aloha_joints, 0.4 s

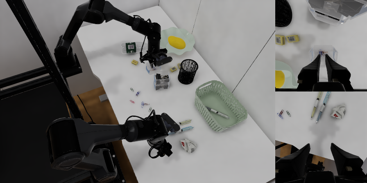R joints -4 72 -36 7 50 -25, 206 -296 108, 14 10 -99, 31 -95 -5, 64. L joints -27 124 -94 3 60 60, 395 108 41, 4 -1 -100, -100 -2 -4, 14. Camera 38 -514 883, 21 50 -84, 92 -40 -1
[-0.473, 2.171, -1.646, 0.047, 1.049, 1.055, 0.14, -0.064, 1.254, -0.629, 0.119, 0.881, -0.438, 0.64]

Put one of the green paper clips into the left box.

[-0.502, 2.084, -1.655, 0.039, 1.139, 1.018, 0.13, -0.064, 1.254, -0.629, 0.119, 0.881, -0.438, 0.64]
